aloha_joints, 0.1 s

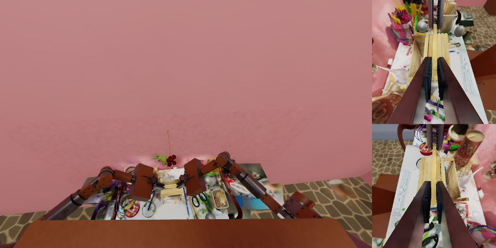R joints 130 -81 -136 -79 67 76 -52, 355 31 164, -6 67 -74, 100 9 0, 7. L joints -92 -67 131 -118 -49 66 40, 348 127 163, 6 -74 -67, -100 -10 1, 7. Torso joints 90. Base. Camera 55 1 871, 75 -1 -66, -1 -100 1
[-1.611, -1.169, 2.288, -2.062, -0.853, 1.145, 0.693, 0.08, 2.276, -1.417, -2.380, -1.386, 1.173, 1.321, -0.911, 0.08, 0.090, 0.000, 0.000, 0.000]

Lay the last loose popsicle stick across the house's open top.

[-1.623, -1.173, 2.286, -2.041, -0.865, 1.143, 0.705, 0.03, 2.283, -1.422, -2.380, -1.364, 1.176, 1.316, -0.924, 0.03, 0.090, 0.000, 0.000, 0.000]
